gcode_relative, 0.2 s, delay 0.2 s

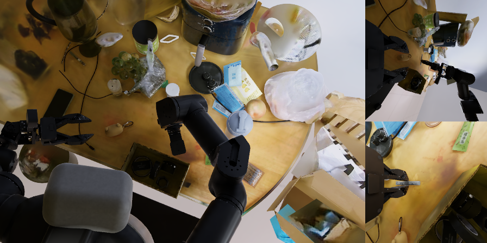R 455 -4 14, 14 10 -98, -58 82 0, 14. L 305 233 127, 50 -78 -37, -80 -58 14, 49. Camera 131 -184 1410, 24 9 -97, 37 -93 0

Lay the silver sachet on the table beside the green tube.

T1 G91 G1 X-1.5 Y-1.8 Z18.7 A-0.2 B0.1 C0.0 S0.0
T2 G91 G1 X0.0 Y0.0 Z0.0 A0.0 B0.0 C0.0 S50.0
